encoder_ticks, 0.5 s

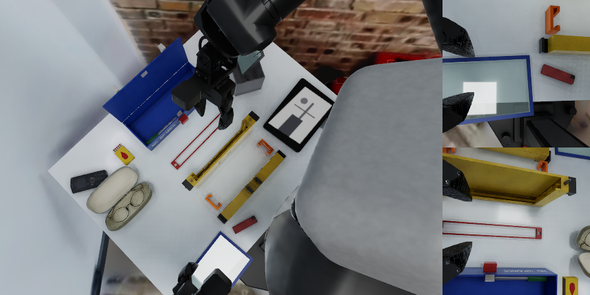R joints 81 -146 -64 -109 -63 43 30, 358 -42 101, -15 32 -94, 99 9 -13, 61. L joints 47 129 -29 -150 36 16 20, 81 274 54, 2 -28 -96, -100 0 -3, 53. Camera 183 100 854, 13 -14 -98, -72 -69 0
2974,382,1324,811,1332,2538,2386,61,2579,3517,1718,341,2453,2235,2277,53

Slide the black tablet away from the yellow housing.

2889,417,1372,851,1416,2477,2613,63,2649,3464,1634,313,2299,2303,2469,53
